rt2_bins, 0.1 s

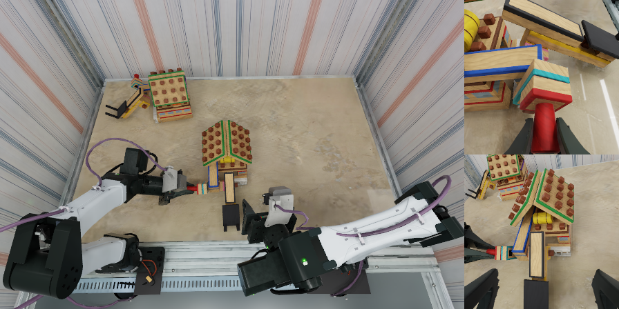R 94 -67 243, 87 27 -41, 18 -95 -24, 69. L 194 127 91, 9 -86 -49, -99 -4 -11, 17. Camera -113 -6 845, 49 0 -87, -2 -100 -1

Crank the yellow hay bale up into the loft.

0 128 128 128 128 128 128 60 126 128 127 128 124 128 255
